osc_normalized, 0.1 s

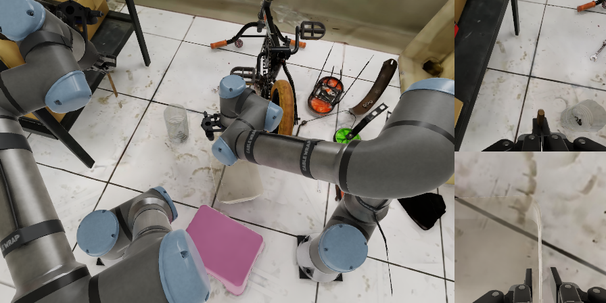R 346 -19 79, -13 -4 -99, 96 25 -14, 22. L 400 345 409, 49 -1 -87, 0 -100 1, 5. Camera -137 -13 978, 47 1 -88, 6 -100 2

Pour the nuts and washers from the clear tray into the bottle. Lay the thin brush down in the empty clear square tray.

[0.031, -0.044, 0.124, 0.012, -0.027, -0.076, 0.50, 0.000, 0.000, 0.000, 0.000, 0.000, 0.000, 1.00]
